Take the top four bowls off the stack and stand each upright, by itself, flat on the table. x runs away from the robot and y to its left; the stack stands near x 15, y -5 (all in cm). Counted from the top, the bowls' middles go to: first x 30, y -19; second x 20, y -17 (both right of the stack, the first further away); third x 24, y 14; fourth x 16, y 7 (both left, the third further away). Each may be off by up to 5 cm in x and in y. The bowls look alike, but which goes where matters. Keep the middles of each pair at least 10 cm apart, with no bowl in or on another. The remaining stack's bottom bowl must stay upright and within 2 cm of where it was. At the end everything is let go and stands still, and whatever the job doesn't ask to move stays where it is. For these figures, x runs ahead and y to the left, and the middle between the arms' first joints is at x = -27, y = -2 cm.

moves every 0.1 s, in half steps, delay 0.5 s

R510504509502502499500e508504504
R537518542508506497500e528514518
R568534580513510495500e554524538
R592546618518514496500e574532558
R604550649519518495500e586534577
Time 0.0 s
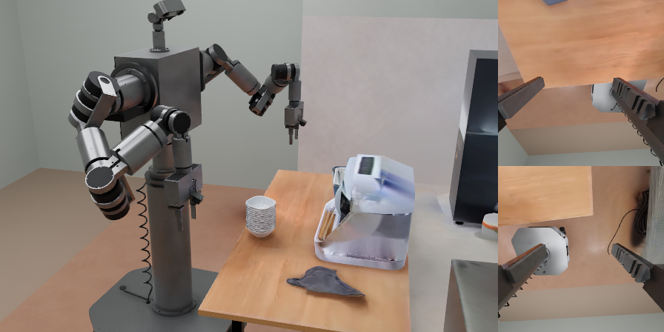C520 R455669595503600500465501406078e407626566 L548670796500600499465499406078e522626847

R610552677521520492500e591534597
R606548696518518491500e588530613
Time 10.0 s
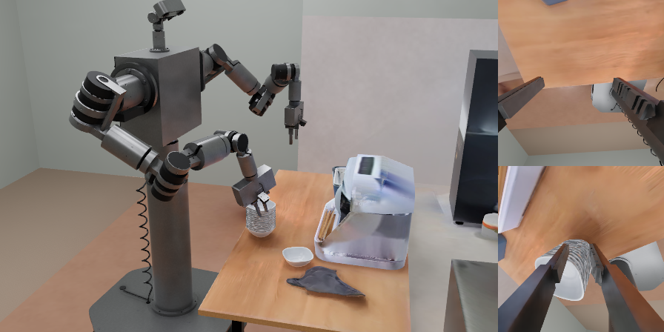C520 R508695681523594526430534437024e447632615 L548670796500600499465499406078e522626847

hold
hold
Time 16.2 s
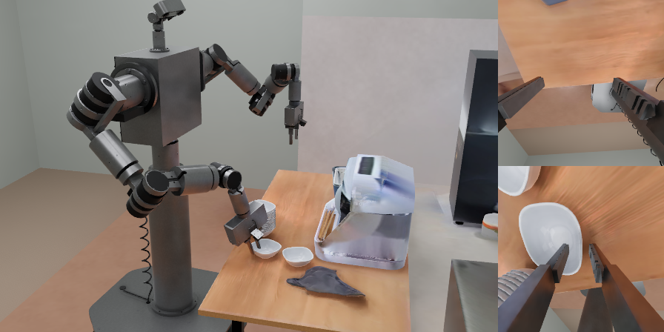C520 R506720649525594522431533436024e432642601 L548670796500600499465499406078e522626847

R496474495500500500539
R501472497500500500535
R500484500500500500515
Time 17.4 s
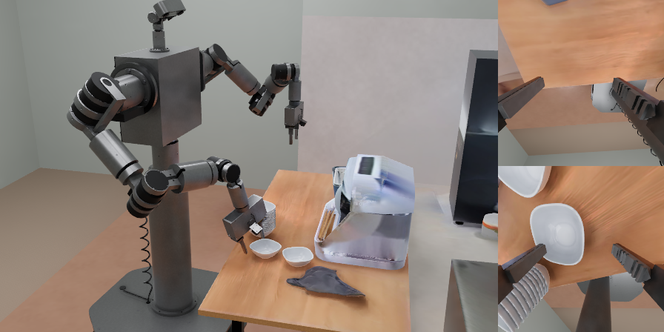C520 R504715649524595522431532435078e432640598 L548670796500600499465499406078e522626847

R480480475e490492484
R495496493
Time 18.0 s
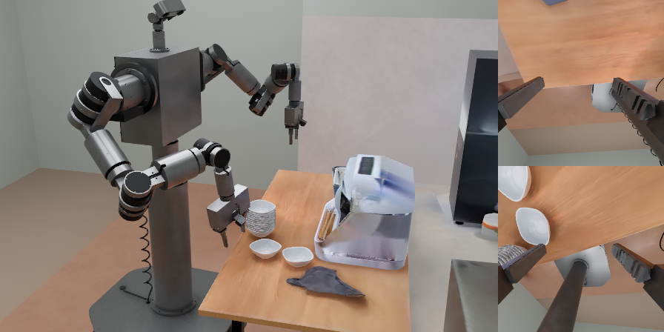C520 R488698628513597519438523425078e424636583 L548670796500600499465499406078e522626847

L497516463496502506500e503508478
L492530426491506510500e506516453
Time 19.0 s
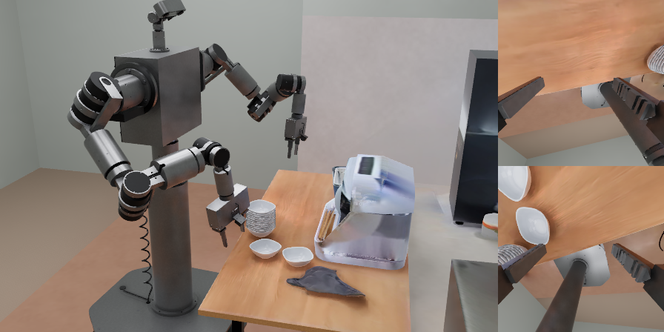C520 R488698628513597519438523425078e423636583 L544682766487598488458483411078e523631827

L438514378491516499500e472482406
L447508402493514498500e472482425
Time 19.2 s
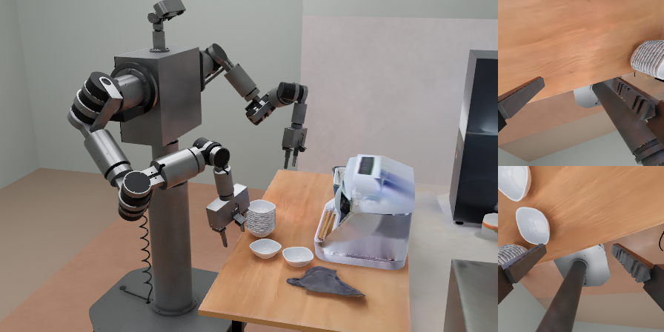C520 R488698628513597519438523425078e423636583 L538687748481597483453476415078e522632814

L459504428496512499500e477484442
L477500460496508499500e486490469
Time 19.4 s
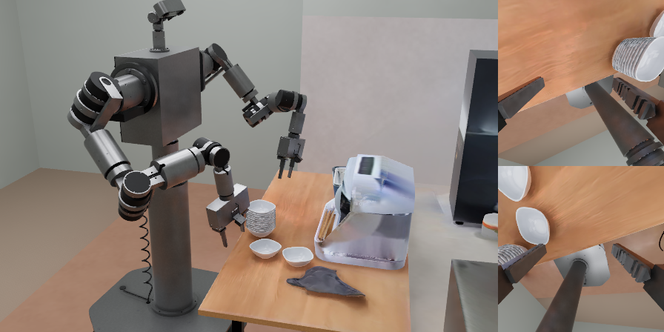C520 R488698628513597519438523425078e423636583 L532691731477595480449470419078e520632802

L490500484e497496491
hold
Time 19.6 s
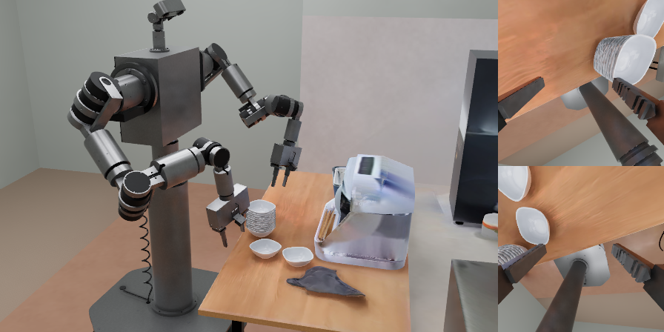C520 R488698628513597519438523425078e423636583 L525693717476594478444468424078e517630792

hold
hold
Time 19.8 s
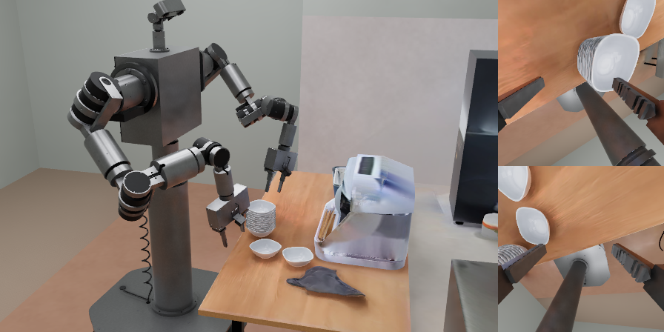C520 R488698628513597519438523425078e423636583 L520694710475594478440467427078e515628786

hold
L501510497502498499460
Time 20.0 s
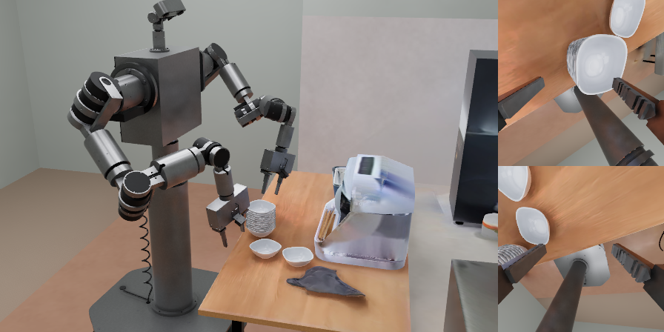C520 R488698628513597519438523425078e423636583 L519693707475594477439466428078e514628784

L501520496503498497460
L498524494501498497466
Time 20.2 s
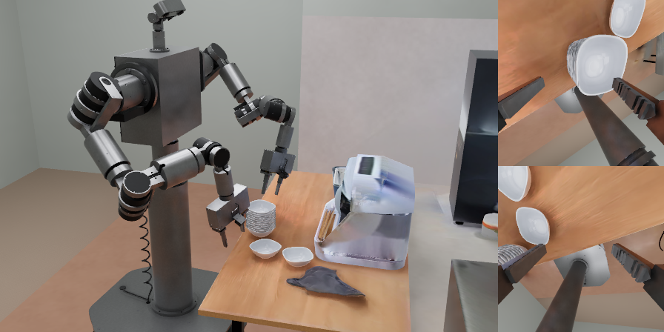C520 R488698628513597519438523425078e423636583 L519693707475594477439466428078e514628784

L496524495502498499481
L496522495502500499494
L495520493
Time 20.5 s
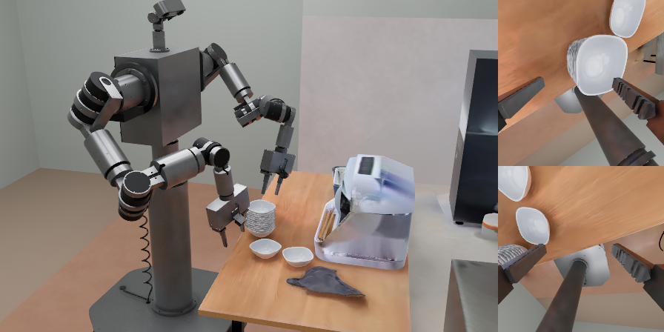C520 R488698628513597519438523425078e423636583 L520694708475594477440467428058e514628783

L497510497
L497506499
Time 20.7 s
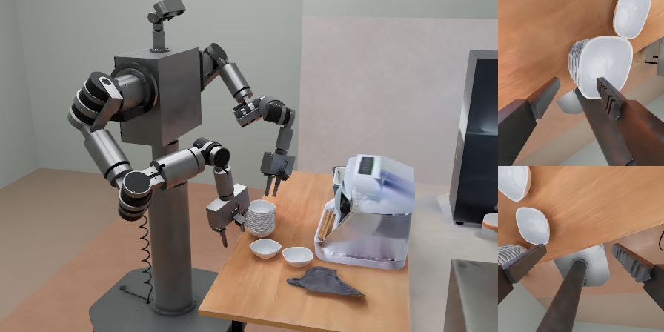C520 R488698628513597519438523425078e423636583 L520696707476595478439468427036e513628783

L497508499
L499506498500500500476
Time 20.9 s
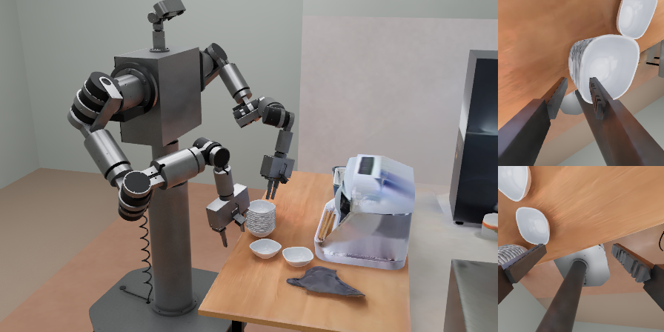C520 R488698628513597519438523425078e423636583 L519699706477595478440469427025e512628782

L499502498500500500476
hold
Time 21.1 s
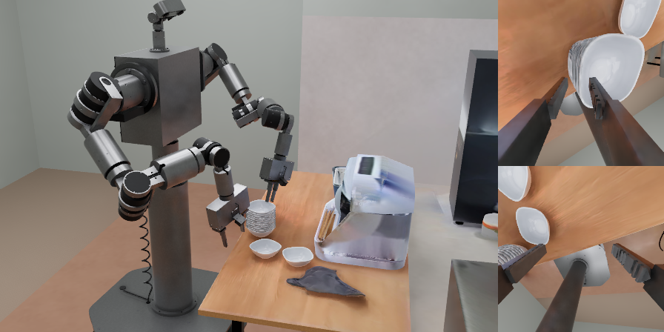C520 R488698628513597519438523425078e423636583 L519701706477595479440469427024e512628781

hold
hold
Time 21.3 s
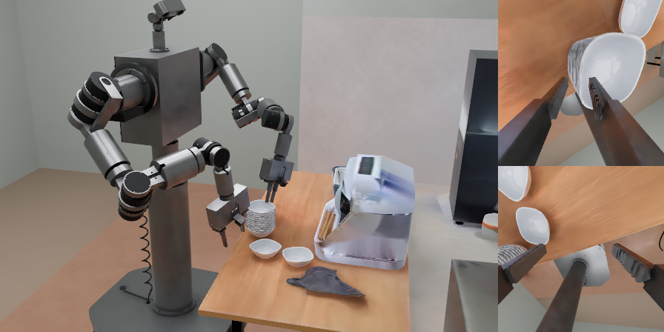C520 R488698628513597519438523425078e423636583 L519701706477595478440469427024e512629781

hold
L500488500
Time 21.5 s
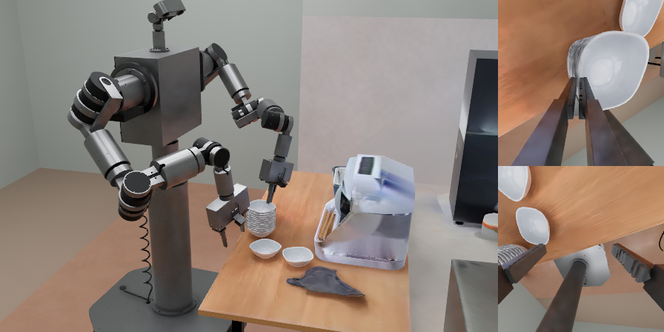C520 R488698628513597519438523425078e423636583 L518702706477595478440468427003e511629781

L500476500
L502472499
L502474499
L499472498
L499472498
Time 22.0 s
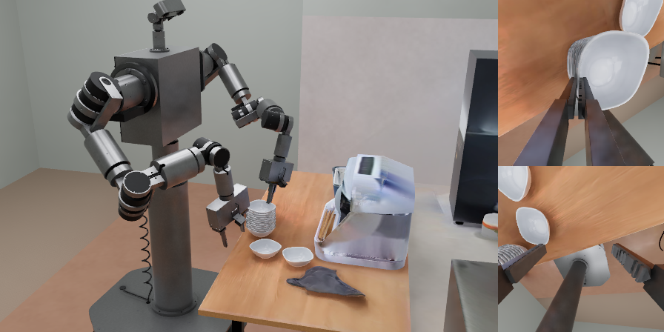C520 R488698628513597519438523425078e423636583 L518701705477595478440468427003e511628781

L500484500
L500496500
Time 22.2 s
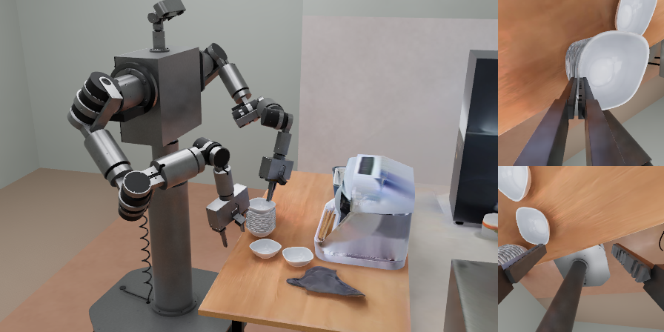C520 R488698628513597519438523425078e423636583 L519699705477595478439469427003e512628781

hold
hold
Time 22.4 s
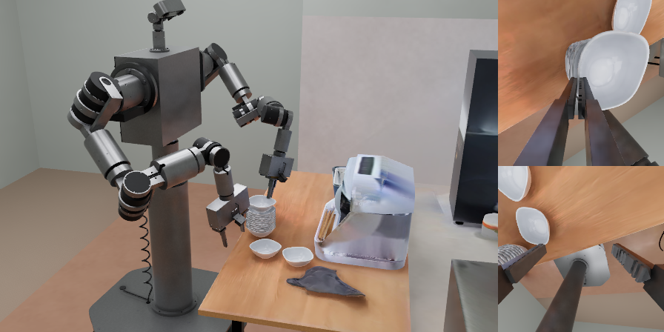C520 R488698628513597519438523425078e423636583 L518695705477595478439469427003e513627781

L521496516500494500497e511504519
L569486554499482496497e532512559
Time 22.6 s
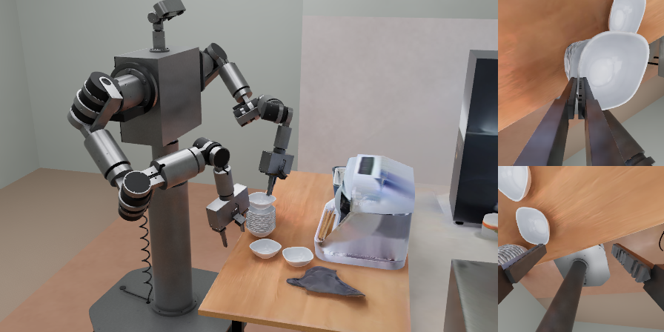C520 R488698628513597519438523425078e423636583 L519693705477595478439469427003e513626781

L602476586497476492497e544514590
L582478572497482492497e534508575
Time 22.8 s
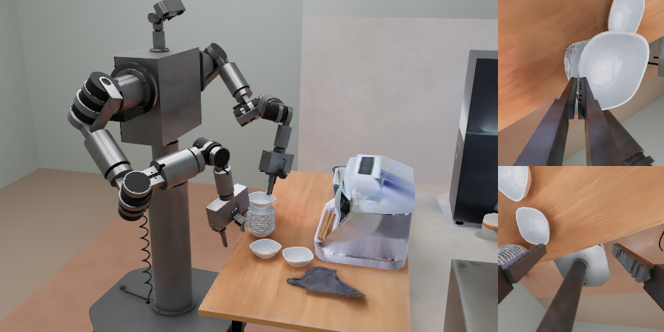C520 R488698628513597519438523425078e423636583 L519693705477595478439469427003e513626781

L535492532501492496497e514502531
L507498506
hold
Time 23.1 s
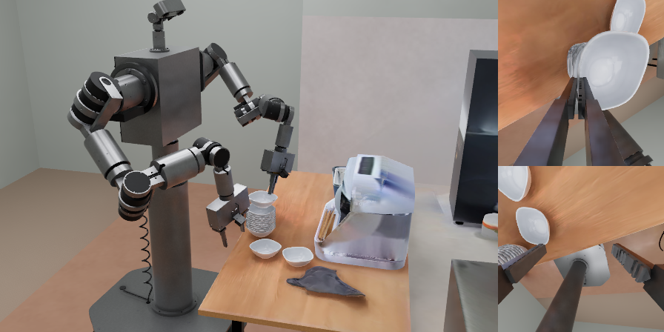C520 R488698628513597519438523425078e423636583 L525691710479595476444468424003e516627787

hold
hold
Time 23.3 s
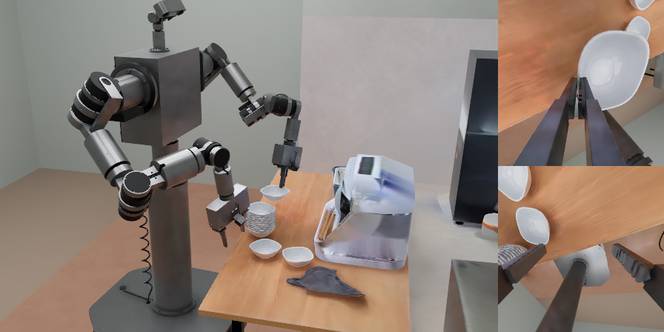C520 R488698628513597519438523425078e423636583 L533690717483595475448470420003e519628793

L511512507499496503497e500504506
L541546519499488503497e501510515
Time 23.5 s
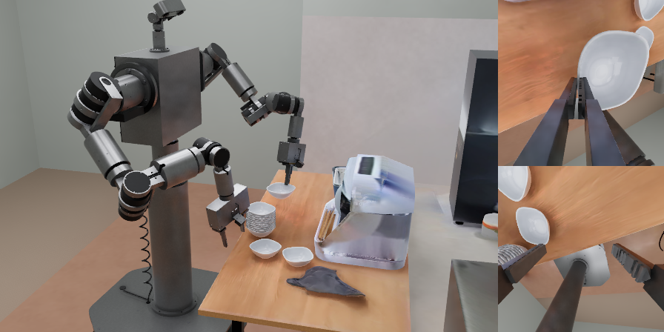C520 R488698628513597519438523425078e423636583 L536689719485595474449470419003e520628796

L575584541499478503497e501514525
L594608566498472501497e501518532
L593614585500472500497e500518534
L575600588502476499497e500514528
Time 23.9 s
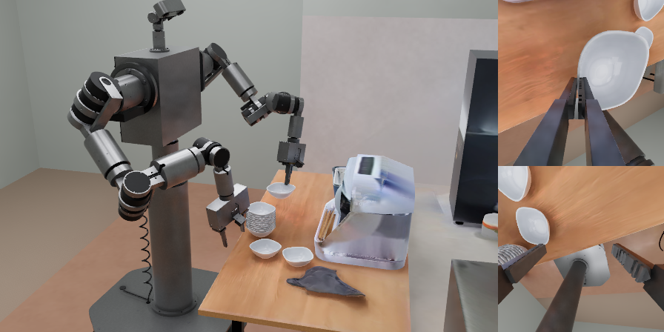C520 R488698628513597519438523425078e423636583 L537689720485595474450470419003e520628796

L543560559501486497497e498510518
L516524526e499506509
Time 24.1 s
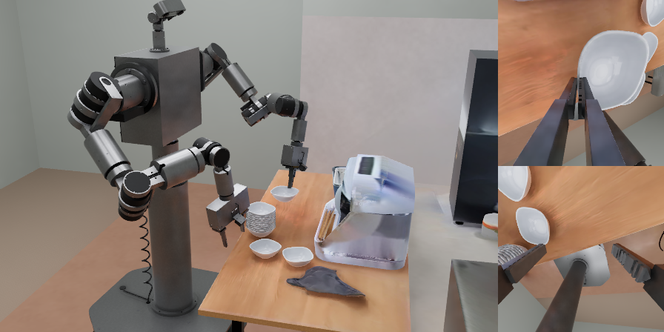C520 R488698628513597519438523425078e423636583 L542695722485595473455469416003e520629798

L504504505
L500500500
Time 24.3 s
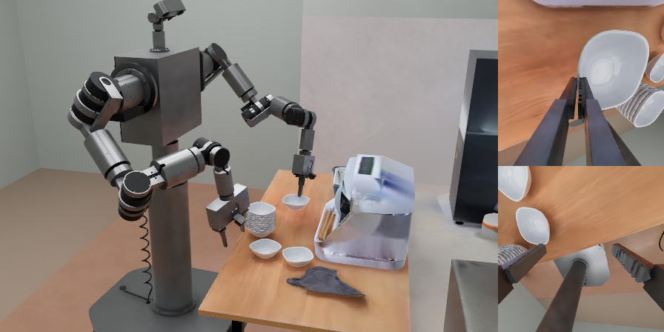C520 R488698628513597519438523425078e423636583 L554711732489595471466469411003e520631802

hold
hold
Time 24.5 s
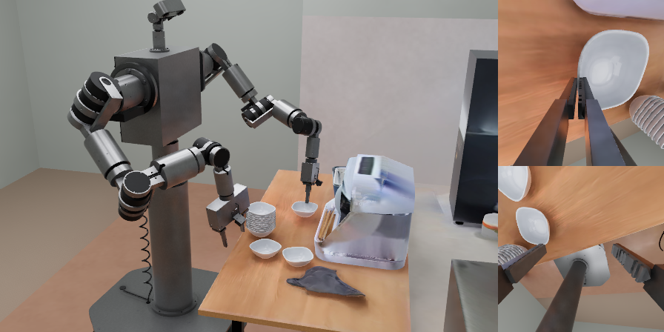C520 R488698628513597519438523425078e423636583 L560718741492595472471470409003e520632804

L500508500
L500514500
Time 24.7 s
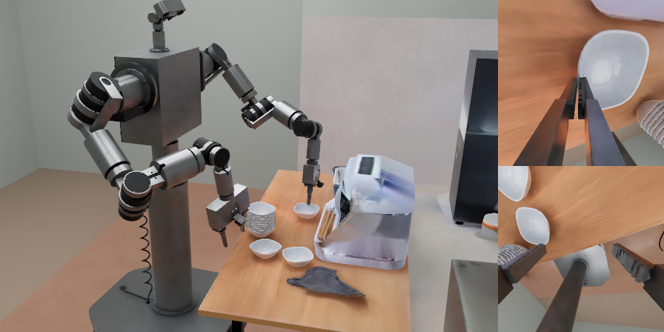C520 R488698628513597519438523425078e423636583 L560719741492596472471470409003e520633805

L499508498
L499504498
L500506500
L500504500500500500520
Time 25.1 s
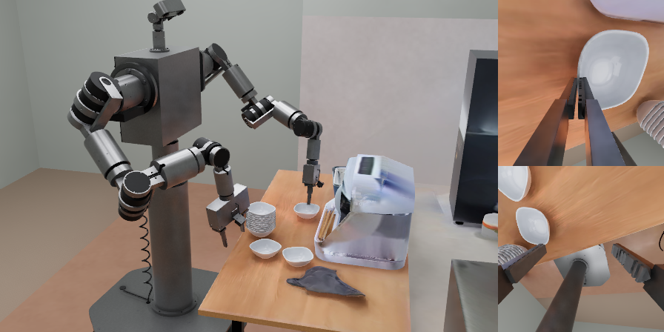C520 R488698628513597519438523425078e423636583 L561720741492596471471470409003e520633804

L500500500500500500520
L500500500500500500508
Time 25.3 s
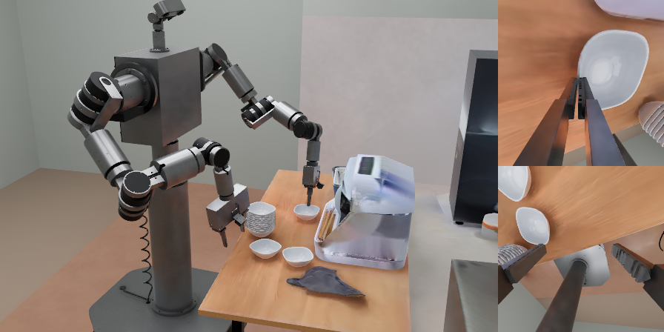C520 R488698628513597519438523425078e423636583 L560721741492596472471470409003e520633804

hold
hold
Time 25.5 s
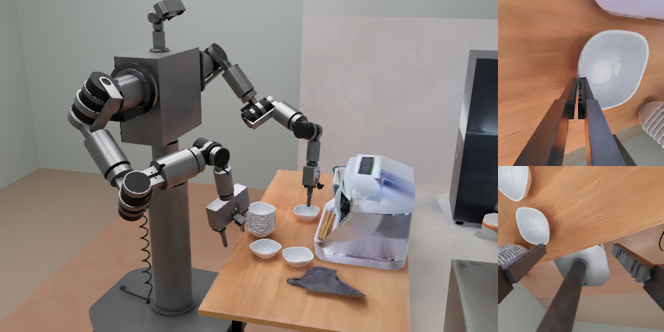C520 R488698628513597519438523425078e423636583 L560721741492596472471470409003e520633803

hold
L501490502
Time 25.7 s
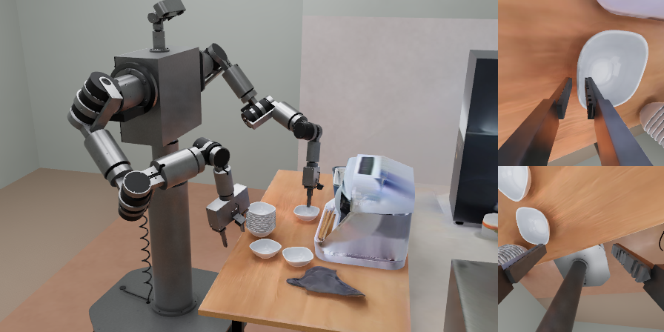C520 R488698628513597519438523425078e423636583 L560721741492596472471470409023e520633803

L502478506
L502474506
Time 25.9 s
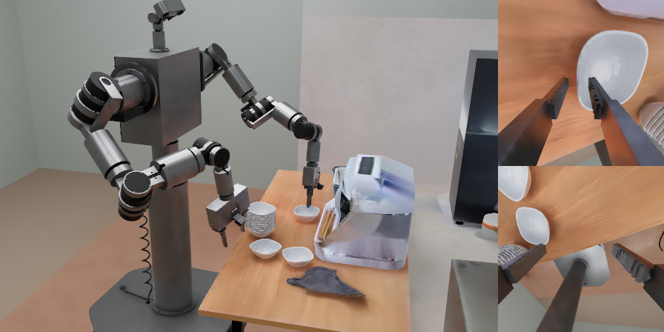C520 R488698628513597519438523425078e423636583 L560721741492596472471470409023e520633803

L499474503
L501486502
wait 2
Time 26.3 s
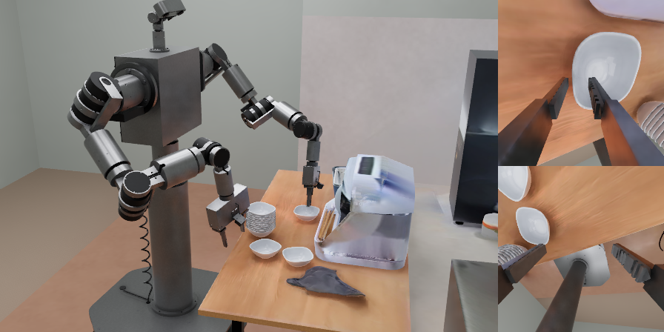C520 R488698628513597519438523425078e423636583 L561719741492595471471470409023e520633804

hold
hold
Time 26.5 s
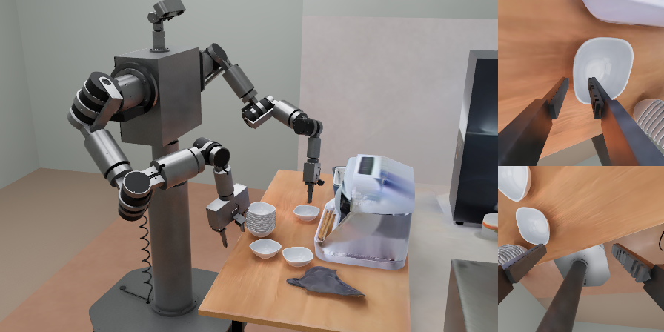C520 R488698628513597519438523425078e423636583 L561716741492595470471469409023e521633806

L475492473501506502500e496498484
L417472413500524506500e488496449
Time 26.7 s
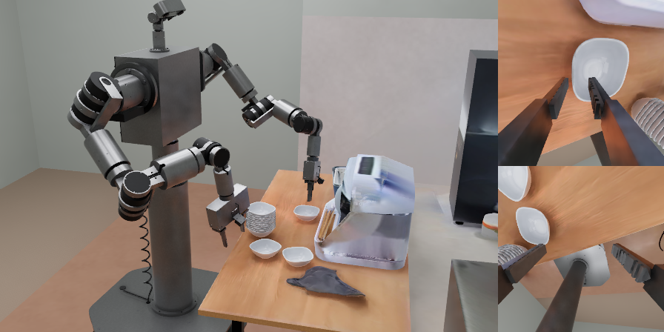C520 R488698628513597519438523425078e423636583 L561715741492595471471470409023e521633806

L354444358499542509500e476488411
L322422346500550506500e467482397
L334420373501546502500e466478406
L394446426500530500500e477482442
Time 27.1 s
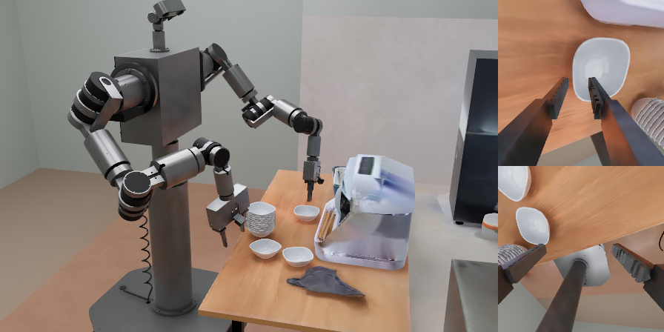C520 R488698628513597519438523425078e423636583 L560715741492595471471470409023e520633805

L458478473500512500500e489492476
L494496496
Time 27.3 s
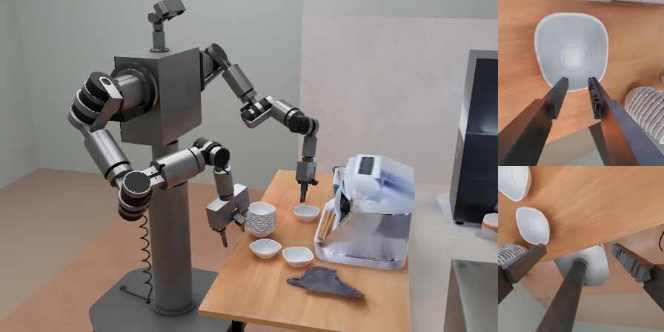C520 R488698628513597519438523425078e423636583 L544710725484595473458469415023e518631796

hold
hold
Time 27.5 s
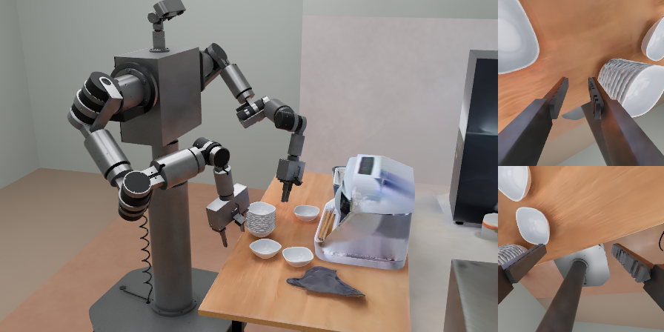C520 R488698628513597519438523425078e423636583 L525701710478595476444468424023e515629787

hold
L497512499
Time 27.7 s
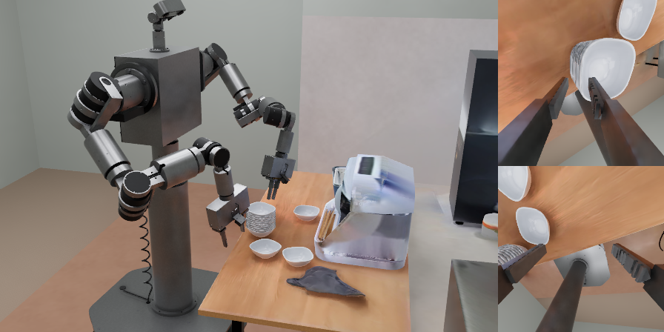C520 R488698628513597519438523425078e423636583 L520698707476595477440468427023e513628783

L497522497499502503500
L497514497
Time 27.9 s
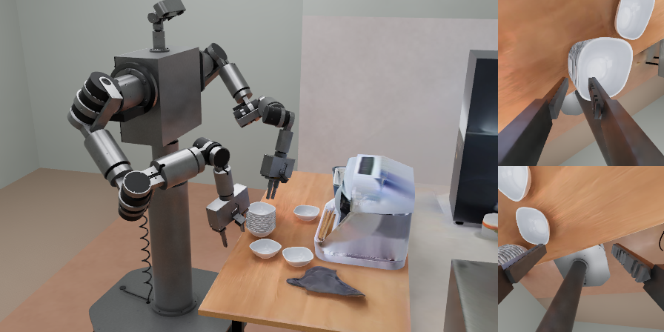C520 R488698628513597519438523425078e423636583 L520698706477595478439468427023e513628782

L497512497
L496518495
L497514497
L497508497
